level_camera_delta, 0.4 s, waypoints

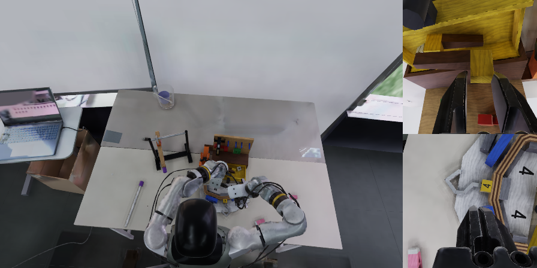R 150 1036 286, -42 90 -9, -23 -1 97, 0. L 97 1052 444, 18 86 47, -93 -1 37, 20. Camera 1136, 0 86 51, 100 0 0

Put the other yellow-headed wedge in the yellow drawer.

R500500500 L501515499500500500480
